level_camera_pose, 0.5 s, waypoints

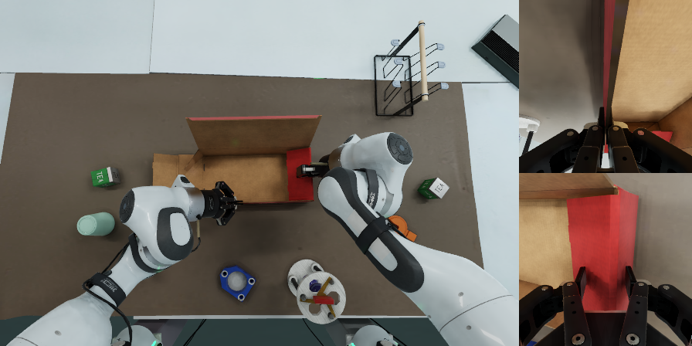R 167 819 117, -37 93 -1, 93 37 3, 47. L -45 816 27, 63 78 5, -5 -1 100, 4. Camera 882, 2 99 15, 100 -2 0
R542705279463593499593537503047 L489704257563578505495499600004

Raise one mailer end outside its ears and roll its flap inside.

R544711279491600499599509503027 L490705256564577503493501600000
